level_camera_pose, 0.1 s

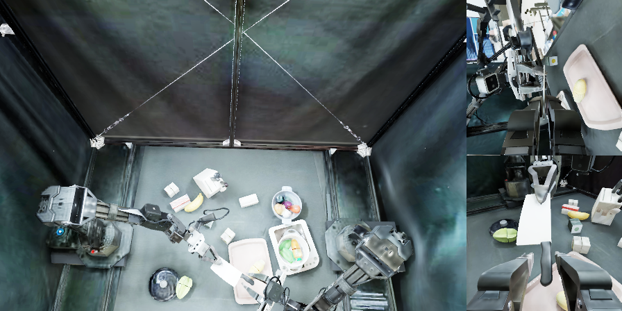R 80 1104 86, -80 34 49, 52 -1 86, 27. L -11 1068 134, 80 36 -48, -26 93 27, 2. Camera 1241, 3 90 44, 100 -3 0
R520776271420534549552499586027 L497767284580536452474593527002

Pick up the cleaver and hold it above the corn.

R520776271420534549552499586030 L496769283582533454495585553000
